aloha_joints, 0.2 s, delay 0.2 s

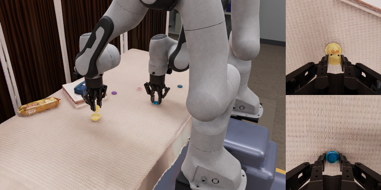R joints 17 9 7 -160 -4 169 72, 340 -91 25, 1 1 -100, -100 -1 -1, 27. L joints -4 18 -6 -131 3 149 -47, 523 161 76, 0 0 -100, -18 -98 0, 27. Camera -123 952 715, 40 -77 -50, -89 -46 1
[-0.073, 0.308, -0.097, -2.291, 0.058, 2.593, -0.816, 0.32, 0.301, 0.158, 0.114, -2.792, -0.072, 2.954, 1.265, 0.32]

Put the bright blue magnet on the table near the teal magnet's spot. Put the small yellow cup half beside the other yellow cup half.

[-0.069, 0.348, -0.094, -2.264, 0.055, 2.605, -0.804, 0.00, 0.308, 0.163, 0.107, -2.789, -0.082, 2.953, 1.274, 0.00]
